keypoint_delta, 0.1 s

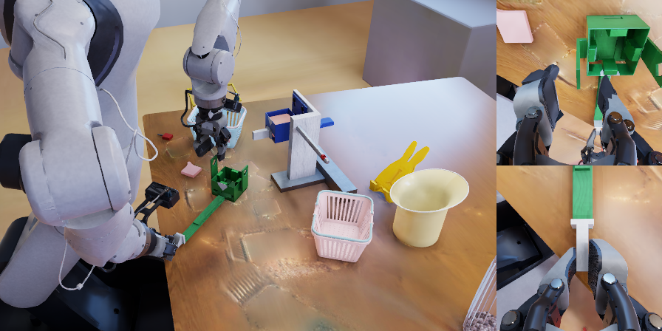R -169 795 792, 34 71 62, 88 -1 -48, 11. L -86 716 1040, 1 100 0, 88 -1 -48, 37. Camera 822, 0 59 81, 100 0 0

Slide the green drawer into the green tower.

R503497507510500495490500506 L499516500503501500495501504
